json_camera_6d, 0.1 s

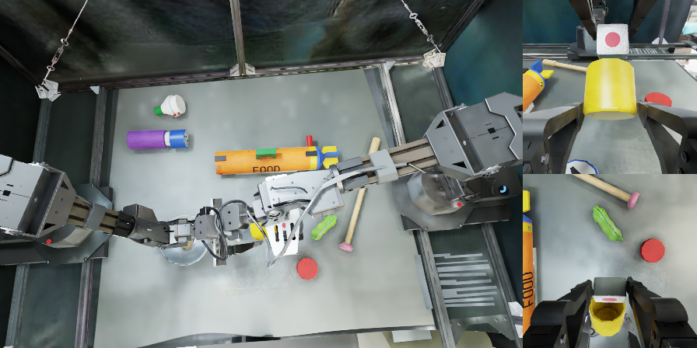R 67 105 677, 21 30 93, 8 94 -33, 37. L -8 128 738, 99 -4 16, 8 95 -31, 52. Camera 835, -1 -32 -95
{"right": {"position": [0.067, 0.105, 0.677], "rotation": [0.974, -0.147, -0.174, 0.084, 0.941, -0.326], "gripper": 0.037}, "left": {"position": [-0.008, 0.128, 0.738], "rotation": [0.141, -0.323, -0.936, 0.085, 0.946, -0.314], "gripper": 0.052}}

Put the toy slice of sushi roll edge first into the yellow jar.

{"right": {"position": [0.064, 0.103, 0.676], "rotation": [0.975, -0.141, -0.171, 0.080, 0.943, -0.323], "gripper": 0.021}, "left": {"position": [-0.002, 0.129, 0.736], "rotation": [0.085, -0.333, -0.939, 0.104, 0.940, -0.324], "gripper": 0.036}}
